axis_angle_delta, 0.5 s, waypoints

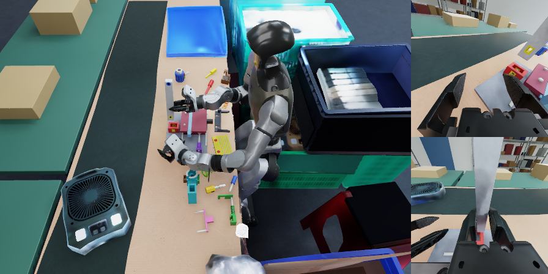R 358 -49 144, 98 -6 -20, -5 -100 2, 18. L 389 70 60, 67 -69 -27, -68 -72 16, 68. Camera 260 737 948, -3 -61 -79, -100 5 0

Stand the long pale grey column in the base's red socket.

right position: -0.4 0.8 -1.3; rotation: 0.38 0.92 0.13 2.9; gripper: 0.0
left rotation: -0.12 0.67 0.73 0.1; gripper: 6.8
